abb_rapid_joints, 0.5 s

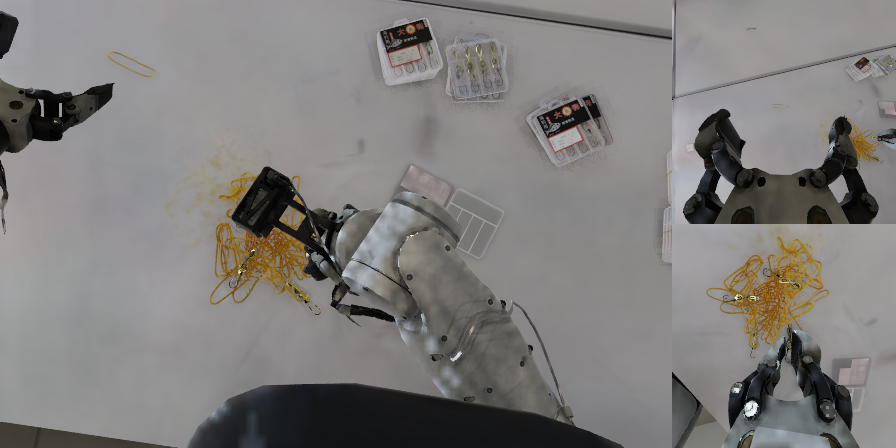R joints -67 -86 47 -95 -72 -20 81, 350 61 48, 17 39 -90, 91 -41 -1, 7. L joints 87 -75 -112 -119 56 -24 -64, 462 342 228, 81 -23 -54, -26 -97 1, 120. Camera 189 15 1028, 18 3 -98, 14 -99 0
T_ROB_R: MoveAbsJ [-66.6,-85.7,47.2,-94.6,-72.3,-20.3,80.5], vmax, fine, tool0;
T_ROB_R: g_MoveTo 7.1;
T_ROB_L: MoveAbsJ [87.3,-75.4,-112.3,-118.5,56.1,-24.2,-63.7], vmax, fine, tool0;
T_ROB_L: g_MoveTo 120.2;

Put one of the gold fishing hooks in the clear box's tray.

T_ROB_R: MoveAbsJ [-25.8,-60.7,12.6,-81.8,-48.4,-57.0,47.9], vmax, fine, tool0;
T_ROB_R: g_MoveTo 0.0;
